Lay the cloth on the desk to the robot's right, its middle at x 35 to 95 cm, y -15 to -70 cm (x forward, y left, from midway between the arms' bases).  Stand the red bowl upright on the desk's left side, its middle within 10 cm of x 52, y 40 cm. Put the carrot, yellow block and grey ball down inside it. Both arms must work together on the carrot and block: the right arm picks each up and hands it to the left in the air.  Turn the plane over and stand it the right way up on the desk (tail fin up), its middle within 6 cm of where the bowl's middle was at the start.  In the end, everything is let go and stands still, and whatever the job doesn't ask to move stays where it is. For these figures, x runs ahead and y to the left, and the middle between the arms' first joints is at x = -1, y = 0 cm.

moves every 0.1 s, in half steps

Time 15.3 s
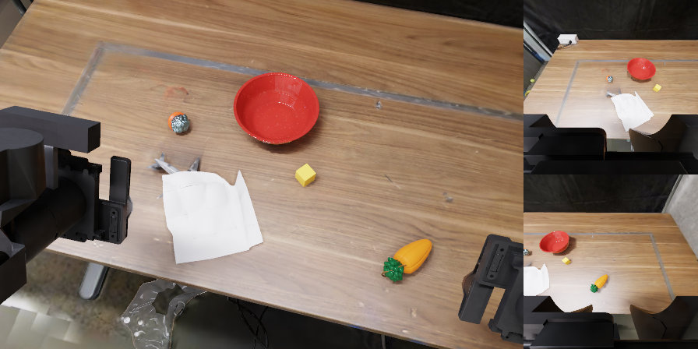C563 R568633280516569571597501477072 L445633309515567572598502479074

R477516513497496499493
R455532527494494499493
R452538529493494500494
R447540535491494501505
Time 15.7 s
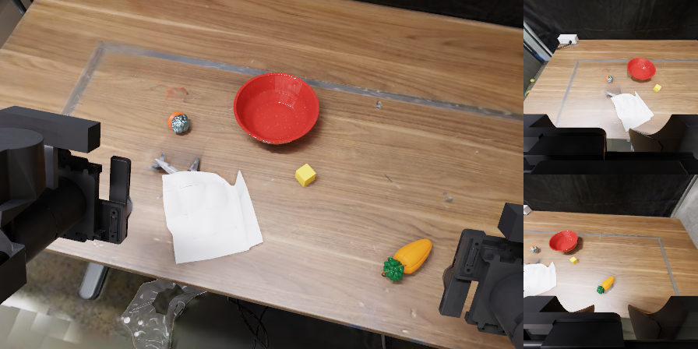C563 R561634283512568573599500484064 L445633309515567572598502479074

R446540538491496501500
R436536545493494500500
R430534546493494500500
R432534545493494500500
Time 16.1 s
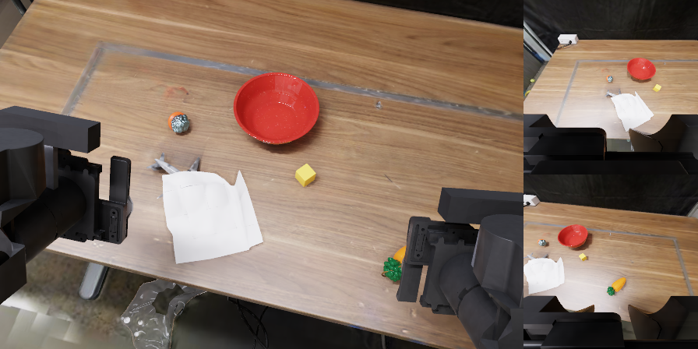C563 R551638288507570571600500491064 L445633309515567572598502479074

R432538545493496500500
R456534531493500500500
R454536528492498498500
R448538530490496499500
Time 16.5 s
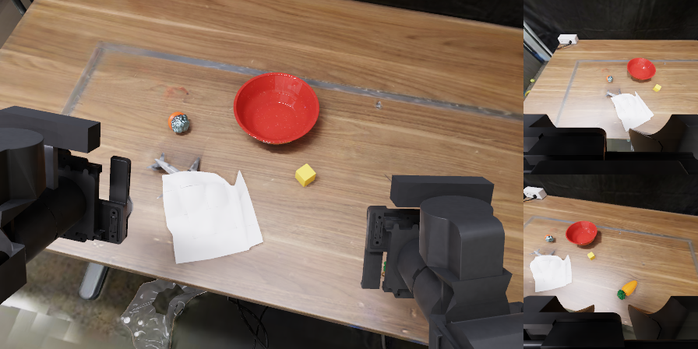C563 R540642293502572569600499498064 L445633309515567572598502479074

R432542535490492499500
R423550536487490499500
R425554535487490499500
R428552533487492499500
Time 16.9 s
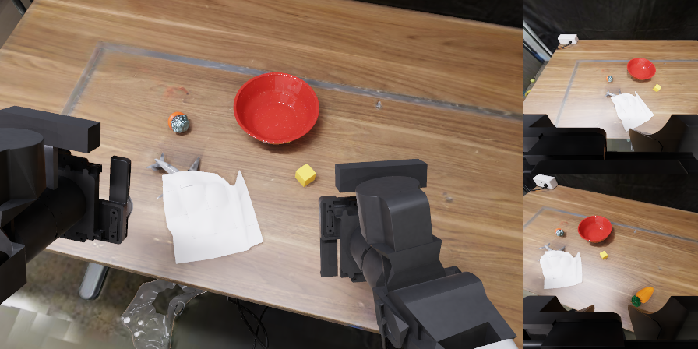C563 R527647299496575566600499507064 L445633309515567572598502479074

R428550533487492499500
R427550534487490499500
R429550530486490497500
R428554528486490497500
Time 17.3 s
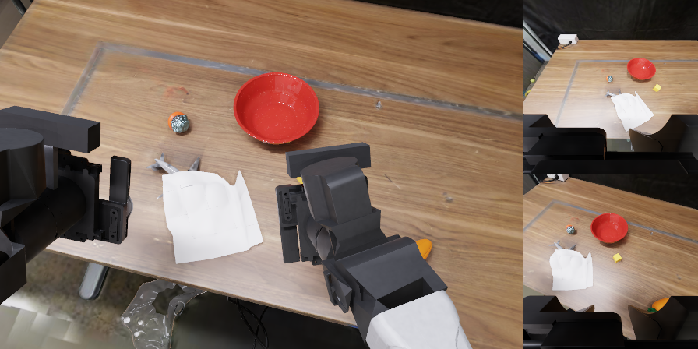C563 R515651305491577563599499515064 L445633309515567572598502479074

R427556527486490497500
R426558525483490497500
R430562525483490497500
R440566518481492496500
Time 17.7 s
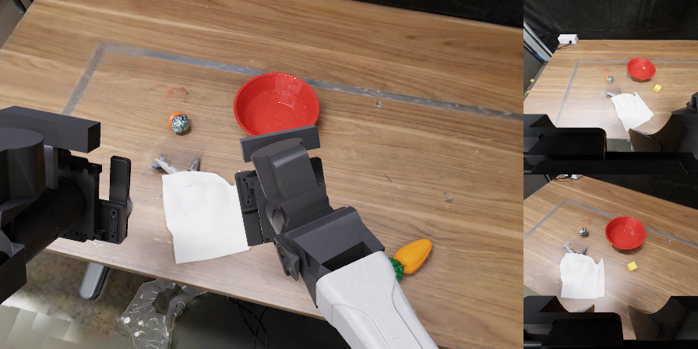C563 R503655312487577562598499522064 L445633309515567572598502479074

R454568506481492496500
R463566498480494494500
R476558489481496496500
R482556490481496496500
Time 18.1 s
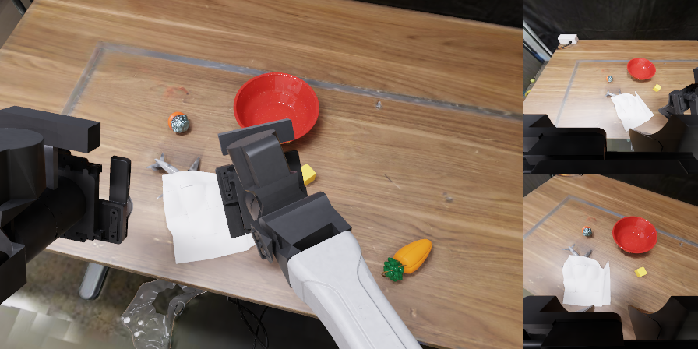C563 R498659316486578561597499524064 L445633309515567572598502479074

R490558488482498495500
R492560491482498495500
R492564488482498495500
R492560491483498497500
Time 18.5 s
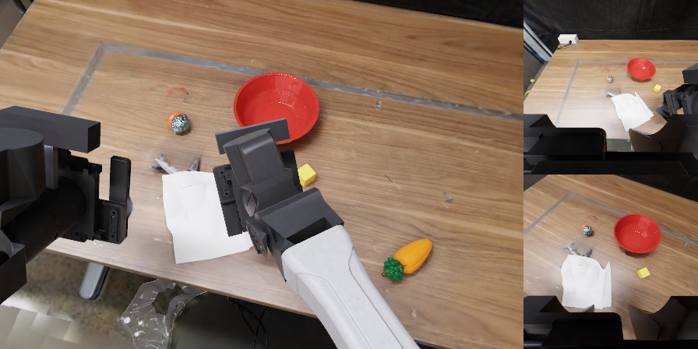C563 R496662317486579559597499525064 L445633309515567572598502479074

R490556492485498495500
R489554495486498497500
R491550494486498497500
R492546491486498497500
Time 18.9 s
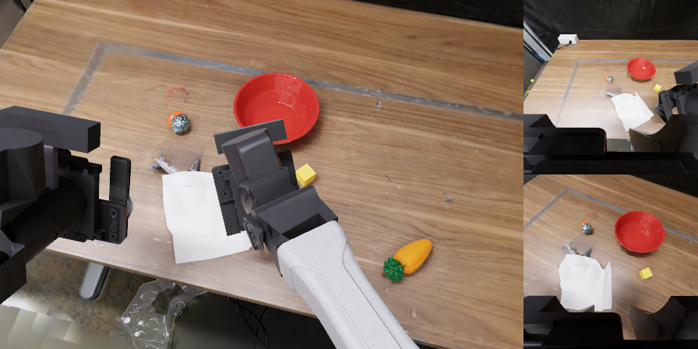C563 R496664318486580558597499525064 L445633309515567572598502479074

R492542488489498498500
R496540486489498498500
R496540486488498496500
R496540486488498496500
R496540486488498496500
R496540486488498496500
R496540486488498496500
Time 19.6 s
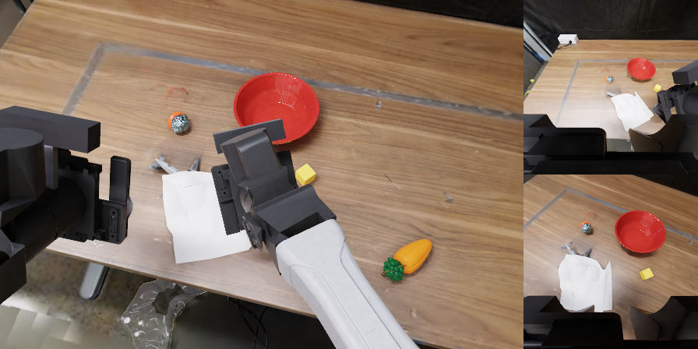C563 R496664319486580558597499525064 L445633309515567572598502479074

R496538486489498498500
R496526486492498498500
R498514487494500499500
R502508489
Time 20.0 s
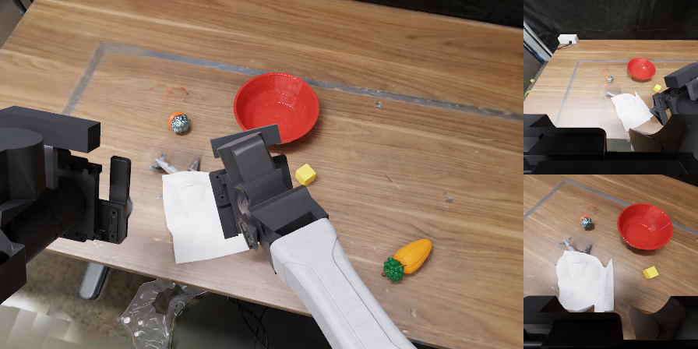C563 R495668318486582556597499526064 L445633309515567572598502479074

R503508491
R503508491
R503508491
R503508491
R503508491
R503508491
R503508491
R503508491
R503506491
R503506493
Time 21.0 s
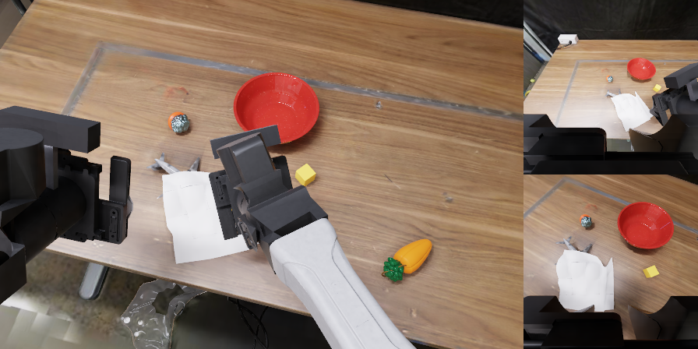C563 R495668318486582555597499526064 L445633309515567572598502479074

R503506493
R503506493
R504506495
R504506495
R504506495
R504506495
R504506495
R504506495
R504506495
R502504496
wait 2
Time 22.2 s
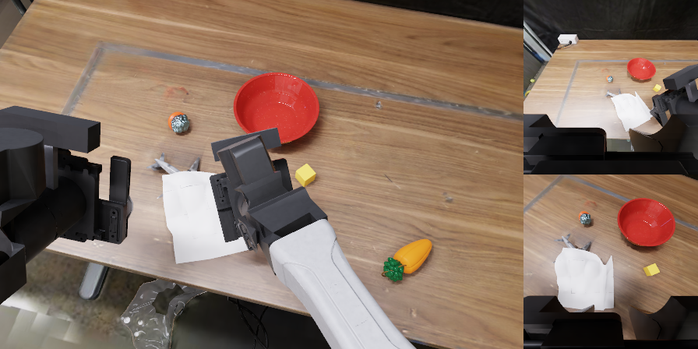C563 R495669317487583554597499526064 L445633309515567572598502479074

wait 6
R497518521
R493538543
R488560558
R485568568
R487556557505498504500
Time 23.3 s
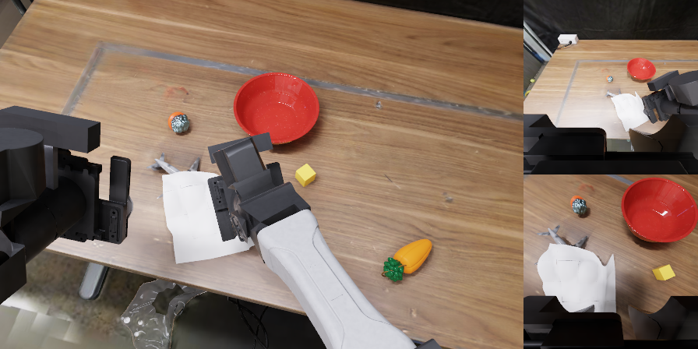C563 R493681320489586549597498526064 L445633309515567572598502479074

R489534555512498507500
R492524550514500507500
R494528549515500505500
R496526541512500504460
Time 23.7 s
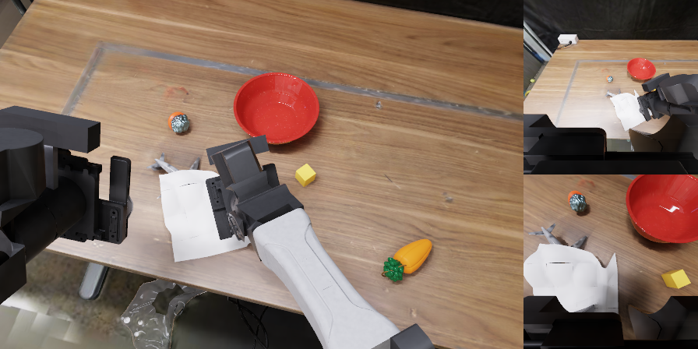C563 R491685323486585551596500526058 L445633309515567572598502479074

R498520533509500503460
R504520524506500501460
R506520520504500499470
R510528508498500497489
